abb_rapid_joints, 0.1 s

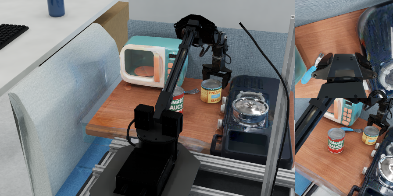R joints -6 54 -37 2 68 4, 479 -49 46, 7 0 -100, -20 -98 -1, 52. Camera -763 -232 673, 83 28 -49, 32 -95 0
MoveAbsJ [-6.2,54.2,-37.2,1.6,67.9,4.5], vmax, fine, tool0;
g_MoveTo 51.8;

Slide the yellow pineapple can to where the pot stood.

MoveAbsJ [-4.7,48.5,-26.6,1.8,65.9,20.6], vmax, fine, tool0;
